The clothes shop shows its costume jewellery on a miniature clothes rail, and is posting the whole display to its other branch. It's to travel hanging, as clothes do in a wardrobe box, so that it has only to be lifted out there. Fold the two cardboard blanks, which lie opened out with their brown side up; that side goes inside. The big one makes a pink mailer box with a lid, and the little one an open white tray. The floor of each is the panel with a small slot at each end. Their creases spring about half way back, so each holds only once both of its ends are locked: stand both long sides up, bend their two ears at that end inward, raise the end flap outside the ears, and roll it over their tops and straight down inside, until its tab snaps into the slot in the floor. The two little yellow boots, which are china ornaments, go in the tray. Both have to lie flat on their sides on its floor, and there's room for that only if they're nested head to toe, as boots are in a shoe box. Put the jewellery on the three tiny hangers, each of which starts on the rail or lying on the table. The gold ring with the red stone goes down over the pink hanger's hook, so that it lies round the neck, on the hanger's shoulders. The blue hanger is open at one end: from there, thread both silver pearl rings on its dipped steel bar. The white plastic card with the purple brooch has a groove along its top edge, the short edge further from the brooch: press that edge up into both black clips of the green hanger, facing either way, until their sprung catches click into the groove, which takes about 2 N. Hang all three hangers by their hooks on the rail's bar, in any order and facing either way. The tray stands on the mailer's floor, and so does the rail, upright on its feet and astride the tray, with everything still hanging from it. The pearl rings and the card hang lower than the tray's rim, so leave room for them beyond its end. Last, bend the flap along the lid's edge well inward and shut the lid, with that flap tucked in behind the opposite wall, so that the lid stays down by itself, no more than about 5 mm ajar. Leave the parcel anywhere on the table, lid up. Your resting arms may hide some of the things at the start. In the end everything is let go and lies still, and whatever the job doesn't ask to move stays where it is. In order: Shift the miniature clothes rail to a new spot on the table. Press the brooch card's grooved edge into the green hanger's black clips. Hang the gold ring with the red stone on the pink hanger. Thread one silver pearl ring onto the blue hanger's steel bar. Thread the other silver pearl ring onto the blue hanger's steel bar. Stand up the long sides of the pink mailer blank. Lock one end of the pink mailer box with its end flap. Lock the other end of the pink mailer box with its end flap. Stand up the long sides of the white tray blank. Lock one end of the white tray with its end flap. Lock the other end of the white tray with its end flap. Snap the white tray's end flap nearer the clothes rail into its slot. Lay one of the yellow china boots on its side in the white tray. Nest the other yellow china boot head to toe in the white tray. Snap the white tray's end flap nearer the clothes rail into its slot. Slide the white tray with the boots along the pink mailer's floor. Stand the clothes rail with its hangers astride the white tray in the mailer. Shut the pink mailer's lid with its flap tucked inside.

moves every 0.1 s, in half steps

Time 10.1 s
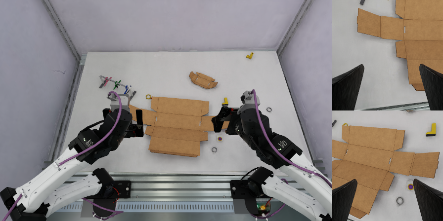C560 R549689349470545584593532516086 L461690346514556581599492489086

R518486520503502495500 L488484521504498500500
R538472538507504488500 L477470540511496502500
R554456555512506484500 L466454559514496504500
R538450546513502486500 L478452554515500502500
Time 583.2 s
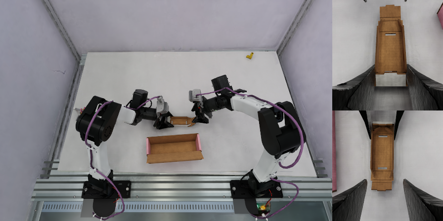C560 R520725368418558500500499600055 L502735368596530498498501400045

R492542490496506463500
R500540496497508470500
R506536497496508479500
R503532499496508484500
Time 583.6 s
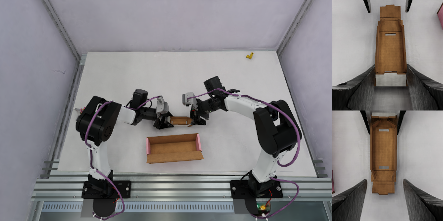C560 R520729368426567501501500600055 L502735368596530498498501400045

R498530496495504488500
R495528497498504492500
R494526499499502495500
R494520499
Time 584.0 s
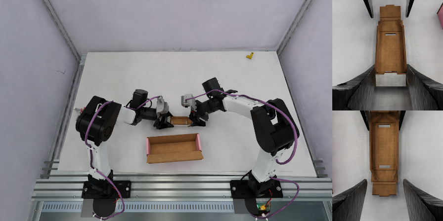C560 R520732368428569500501501600055 L502735368596530498498501400045

R494518499
R494514499
R495512497
R495512497
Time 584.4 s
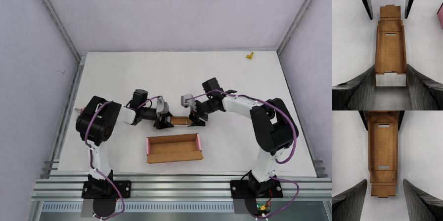C560 R520732368428569500501501600055 L502735368596530498498501400045

R496512495
R498512496
R500510496
R504508498
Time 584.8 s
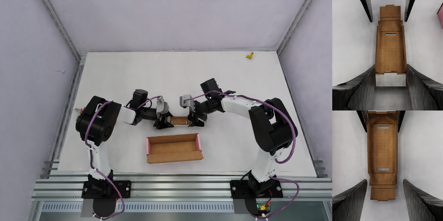C560 R519733368428570501502501600055 L502735368596530498498501400045

R505506496
R502504497
hold
hold
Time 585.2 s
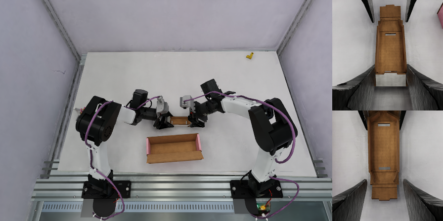C560 R519734367429570501502501600055 L502735368595530498498501400045

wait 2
R497498498
R492498498
R494498499500500500490
R494498499500500500490
R497498501500500500484
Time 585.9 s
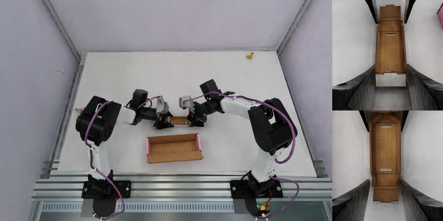C560 R519734367429570500502501600046 L502735368595530498498501400045

R499498502500500500490
R497500501500500500481
R496500500500500500487
R492500498500500500481
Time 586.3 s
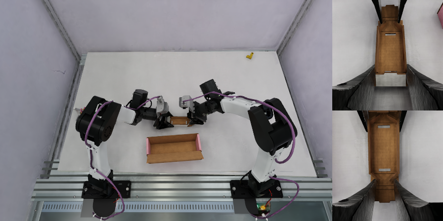C560 R519734367429570501503501600024 L502735368595530498498501400045

R492500498500500500489
R489500498500500500492
R490500501
R489500503
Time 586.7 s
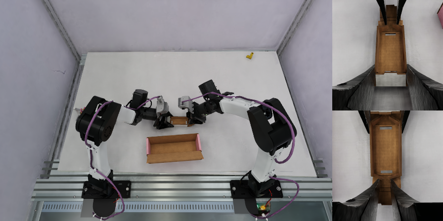C560 R518734367429571501503502600015 L502735368595530498498501400045

R489498503
R490496506
R490494506
R492494507
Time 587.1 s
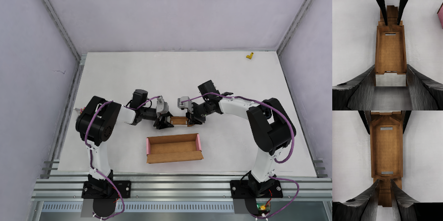C560 R517735366430571500503502600015 L502735368595530498498501400045

R492494507
R492494507
R492494507
R493494505
R494494506
R494492506
R494492506
R494492506
R497494505
R497494505
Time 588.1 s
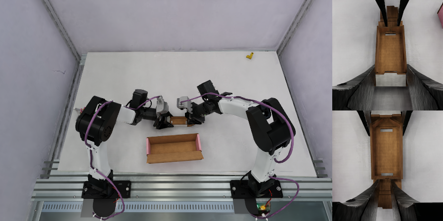C560 R517735367429571501503502600015 L502735368595530499498500400045

R498496503
R498496503 L504502498
R498496503
R498496503
R498496503
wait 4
R510478499
R522456499
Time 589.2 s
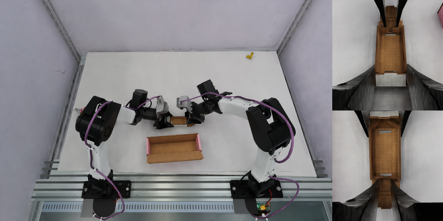C560 R516734367429571501503501600015 L502735368595530499498500400045

R528454500488516505500
R533456496477532507500
R538470490463548511500
R539486485453560512500
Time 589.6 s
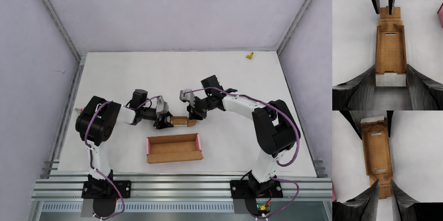C560 R518728370427568507516507599015 L502735368595530499498500400045

R537498480449564512500
R537502480448566514500
R537498484450568515494
R538494490451570516494
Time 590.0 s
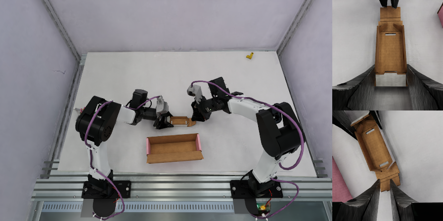C560 R522728369426566514542530586012 L502735368595530499498500400045

R537494492452570514495
R537496496452572514500
R537498496452572511500
R541502496452574511500
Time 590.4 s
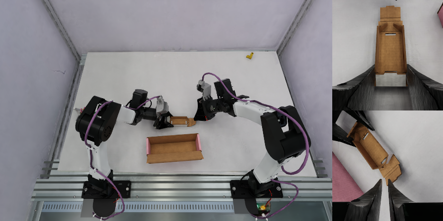C560 R525727369426564523562550561008 L502735368595530499498500400045

R543502497453574509500
R543504497453574509500
R543504497453574509500
R543506497453574509500
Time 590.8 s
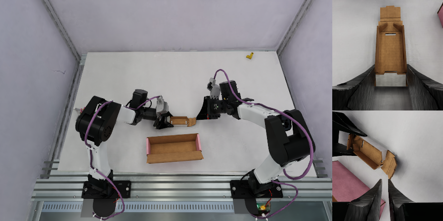C560 R528726369431565532572564527008 L502735368595530499498500400045

R539524497461562507492
R534540497470550503492
R527562497479532500500
R523576497488522497500 L502502497
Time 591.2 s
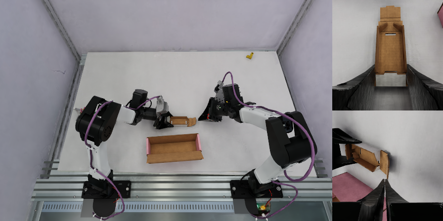C560 R530729369435566536572569504000 L502735368595530499498500400045

R522568499491514495500
R524552495494512494500
R522528499497510494500
R521518500500508493500
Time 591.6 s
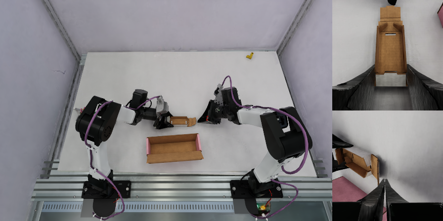C560 R530734369435567536572569501000 L502735368595530499498500400045

R524520495498508492500
R523522493495508493500
R521520492497506494500
R516514493496504495500
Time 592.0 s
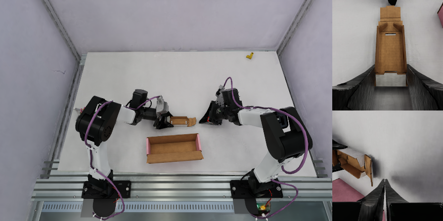C560 R532735369437568538573568499000 L502735368595530499498500400045

R506506497
L504502498
hold
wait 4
R494498503
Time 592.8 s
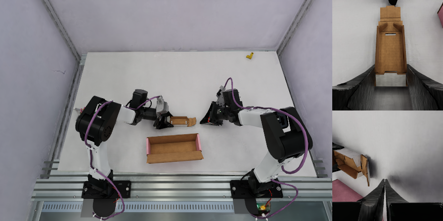C560 R533736369439569538574567497000 L502735368595530499498500400045

R488498509 L504502498
R487496511
R488496512
R481498509501500503500
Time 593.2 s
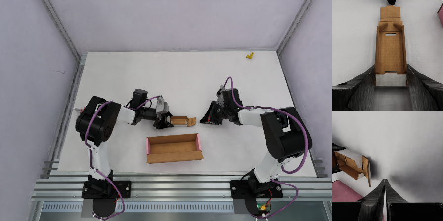C560 R533736369439569538574567497000 L502735368595530499498500400045

R471500506500500507500
R460500505499500509500
R454496508503498511500
R457490510503500518514
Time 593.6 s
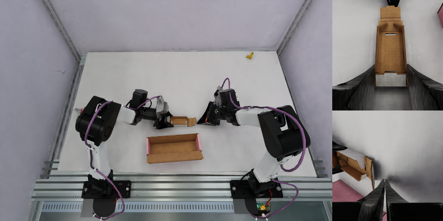C560 R529737369437569537573569497000 L502735368595530499498500400045

R462484513505500524508
R466482510503500530512
R468484502501498533500
R470488496500496528507 L504502498
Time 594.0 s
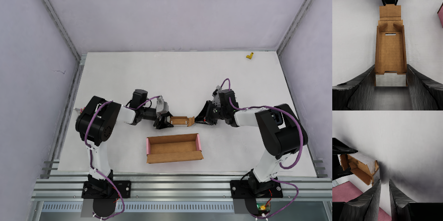C560 R526735370432562538566575497012 L502735368595530499498500400045

R470488496500496523500
R472486500502496520506
R472488500503496518500
R471492497501496514500
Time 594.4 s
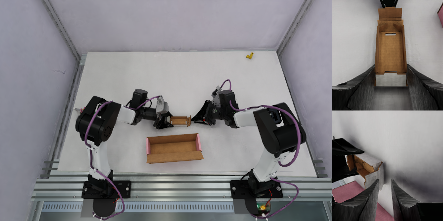C560 R524734371428557539561579496018 L502735368595530499498500400045

R470492496500496512500
R470492496501496510500
R466492494502494508500
R471494495502494508500
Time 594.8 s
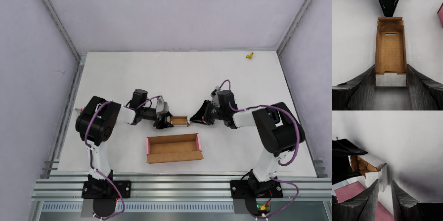C560 R522734371427556539559580496018 L502735368595530499498500400045

R475496495501496505500
R480498498501496505500
R483498497
R483500497
